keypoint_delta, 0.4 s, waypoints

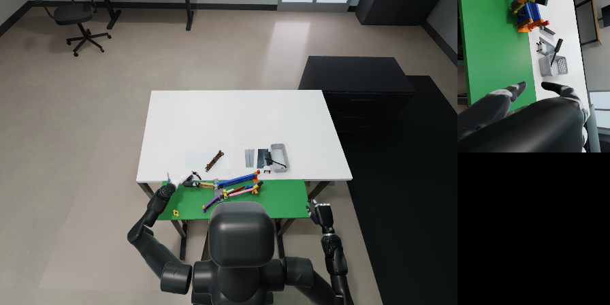R 397 1078 419, -43 52 74, 12 -78 61, 21, tips 2 92 166, 2 133 185, -10 96 122, -27 101 119, -48 106 117. L -154 1169 587, 86 51 -7, 8 1 100, 18, tips -4 105 163, -3 144 171, 7 110 114, 24 113 115, 42 111 114. Camera 1249, 1 83 56, 100 -1 0

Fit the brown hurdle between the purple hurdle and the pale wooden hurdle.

R500500500499504497500496503t500501500 L522492503466509589502508582t500501500i500499500
